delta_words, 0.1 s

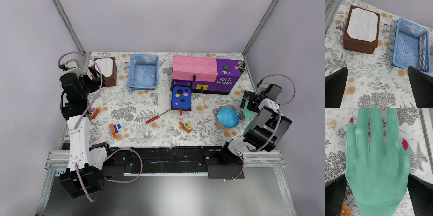R 522 877 478, 17 81 57, 96 1 -29, 87. L -309 663 505, -7 28 96, 93 -32 17, 92. Camera 940, 2 88 47, 100 -2 0

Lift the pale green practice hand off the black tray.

R right 1 up 7 away 11 tipaway 3 ccw 1 tipright 1 close 41 L tipaway 0
